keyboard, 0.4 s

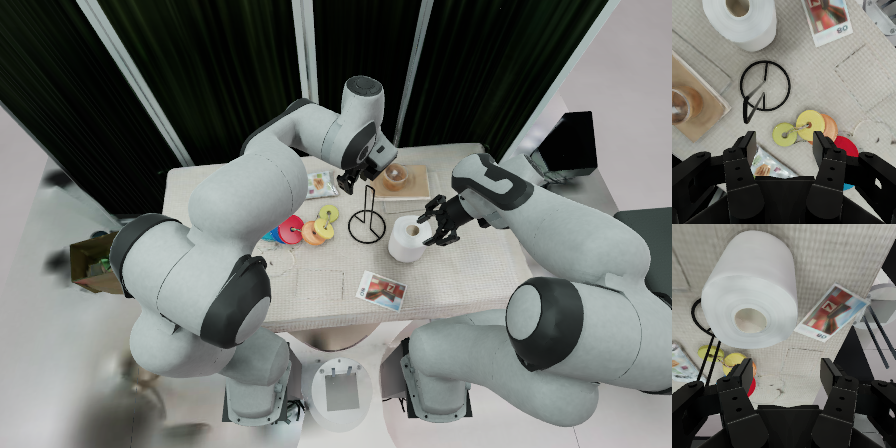R 250 927 456, -57 82 -9, 15 0 -99, 60. L 55 825 551, 0 100 0, -66 0 -75, 51. Camera 1130, 0 89 46, 100 0 0

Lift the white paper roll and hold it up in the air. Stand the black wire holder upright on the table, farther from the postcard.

R> a1 f6 j2 L> d15 f1 w6 e3
